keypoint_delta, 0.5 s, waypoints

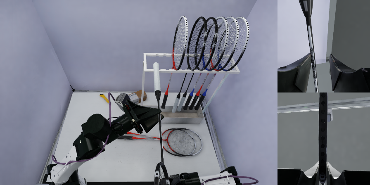R 88 500 55, -28 -84 -47, 95 -32 0, 8. L 70 452 274, 84 -28 47, -33 -94 4, 34. Camera 1129, 1 78 62, 100 -2 0

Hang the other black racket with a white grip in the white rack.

R501499497512499496496505496 L503503500503508502499500500
